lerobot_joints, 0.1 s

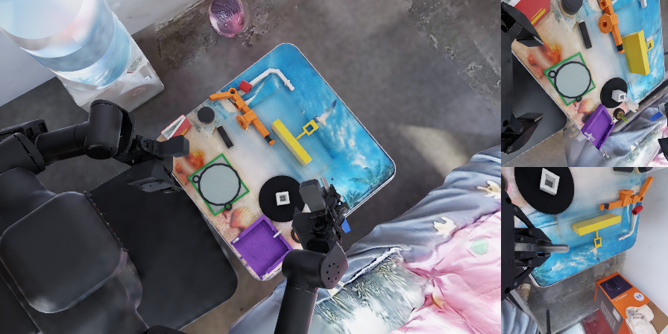R joints -28 -47 49 -95 -6 32 29, 541 -216 159, 53 36 -77, 84 -36 41, 14. L joints 20 26 -14 -139 41 83 6, 252 88 128, 29 -45 -85, -56 -79 23, 105. Camera 313 -153 1497, 7 9 -99, 78 -62 0
{"right_j1.pos": -28.0, "right_j2.pos": -47.4, "right_j3.pos": 49.5, "right_j4.pos": -95.1, "right_j5.pos": -5.7, "right_j6.pos": 31.9, "right_j7.pos": 29.2, "right_grip.pos": 13, "left_j1.pos": 19.8, "left_j2.pos": 26.2, "left_j3.pos": -13.8, "left_j4.pos": -138.8, "left_j5.pos": 40.6, "left_j6.pos": 83.2, "left_j7.pos": 6.1, "left_grip.pos": 100}

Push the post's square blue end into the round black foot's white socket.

{"right_j1.pos": -26.0, "right_j2.pos": -48.9, "right_j3.pos": 47.6, "right_j4.pos": -96.7, "right_j5.pos": -7.9, "right_j6.pos": 30.6, "right_j7.pos": 28.1, "right_grip.pos": 0, "left_j1.pos": 15.5, "left_j2.pos": 28.4, "left_j3.pos": -17.1, "left_j4.pos": -135.2, "left_j5.pos": 45.9, "left_j6.pos": 81.8, "left_j7.pos": 8.5, "left_grip.pos": 100}
